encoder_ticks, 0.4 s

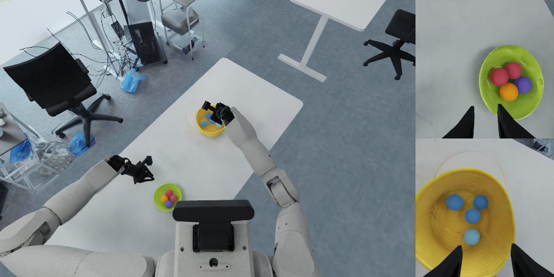R joints -44 -18 42 74 19 -47 44, 791 -38 210, 57 27 -77, 78 -47 41, 48. L joints 51 77 -80 -103 47 26 51, 444 299 145, -5 -63 -78, -89 -32 32, 23. Camera 37 13 1322, 47 0 -88, -1 -100 0
1547,1842,2522,2886,2261,1515,2547,48,2633,2922,1134,877,2586,2343,2632,23

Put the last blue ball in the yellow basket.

1551,1847,2516,2885,2278,1512,2561,48,2634,2924,1134,876,2586,2344,2634,24
